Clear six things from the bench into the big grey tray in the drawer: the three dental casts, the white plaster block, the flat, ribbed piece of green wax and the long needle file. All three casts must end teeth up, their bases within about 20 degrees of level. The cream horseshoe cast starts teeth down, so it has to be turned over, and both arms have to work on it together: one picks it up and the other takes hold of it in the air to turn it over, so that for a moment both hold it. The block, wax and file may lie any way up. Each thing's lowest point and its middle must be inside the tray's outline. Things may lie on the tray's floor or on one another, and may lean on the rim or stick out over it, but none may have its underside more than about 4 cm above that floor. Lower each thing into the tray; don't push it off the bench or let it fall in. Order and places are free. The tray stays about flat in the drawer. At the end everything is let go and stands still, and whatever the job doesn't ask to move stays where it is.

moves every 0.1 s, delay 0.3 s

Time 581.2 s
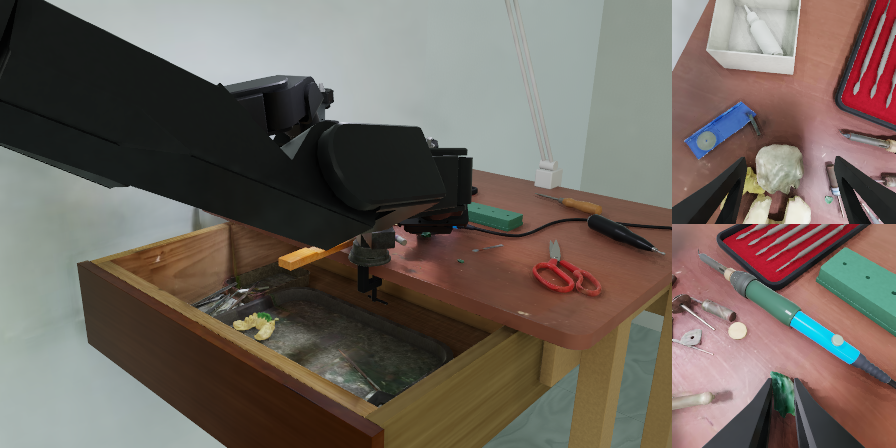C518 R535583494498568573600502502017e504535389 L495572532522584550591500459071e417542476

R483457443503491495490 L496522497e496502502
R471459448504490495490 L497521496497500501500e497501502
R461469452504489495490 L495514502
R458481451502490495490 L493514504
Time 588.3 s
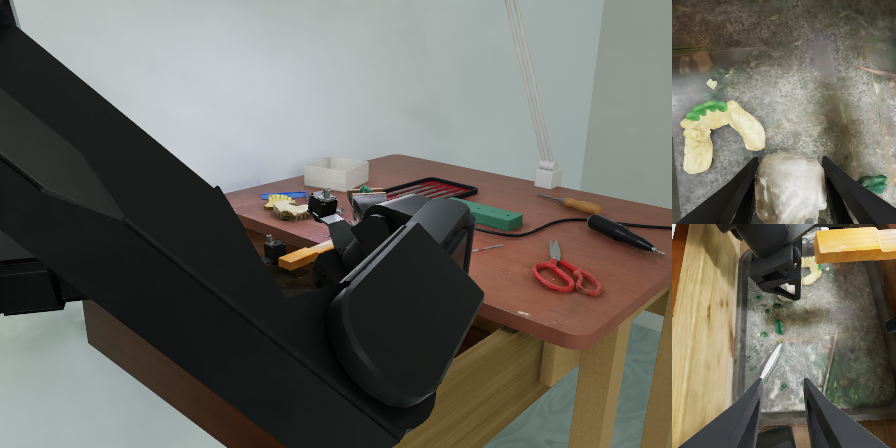C518 R499589432456577546573500569033e508548338 L475619468541588523563490423051e379581452

L500500500500500500518
L500500500500500500518
L500500500500500500516
hold
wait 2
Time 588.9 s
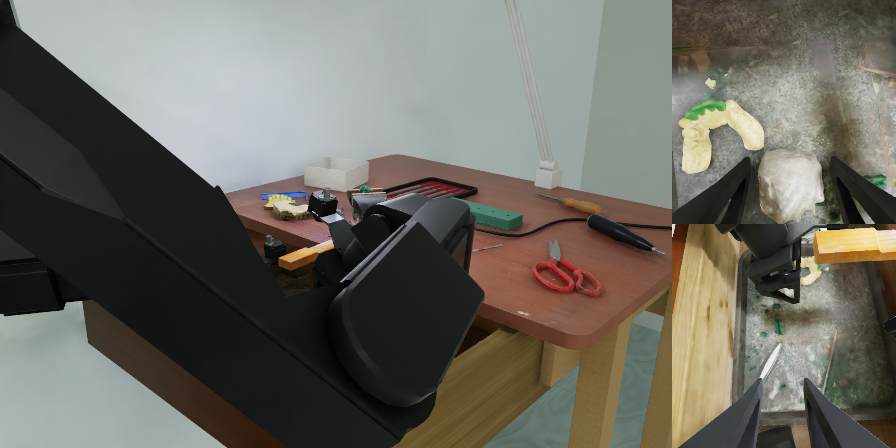C518 R499589432457577546573500569033e508548338 L475619468541588523563490423065e379581451

hold
L497488500
L495477499
L490457508506496496500
L483445518510491493500
L480443531515484492512
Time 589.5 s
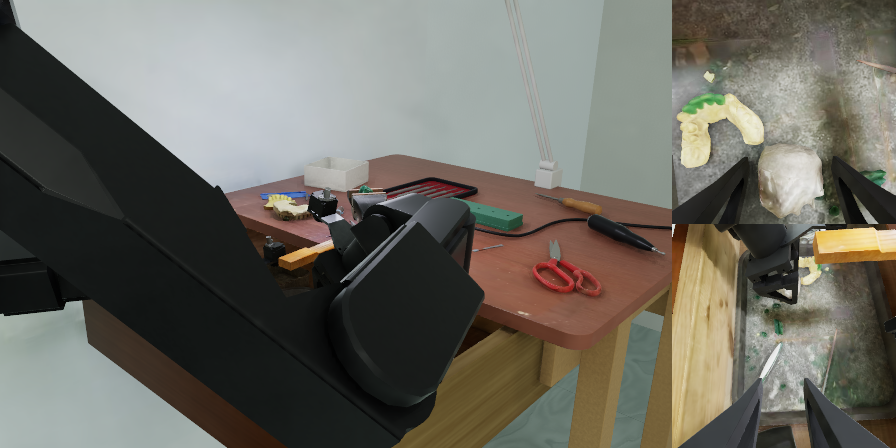C518 R499589432457577546573500569033e508548338 L474618467540589521563490423067e379581452

L479446541518478492512
L490451544516475493515
L499450552516473493509
L517453557510474493505
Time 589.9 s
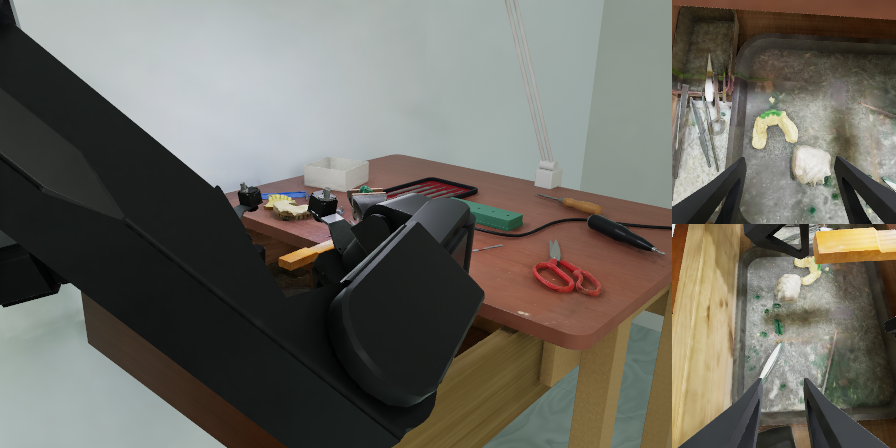C518 R499589432457577546573500569033e508548338 L467598477539581544578496437075e378580453

L524460560504474495500e559477508
L524472564497475500500e562468513
L525485562489477501500
L520492556489483504500
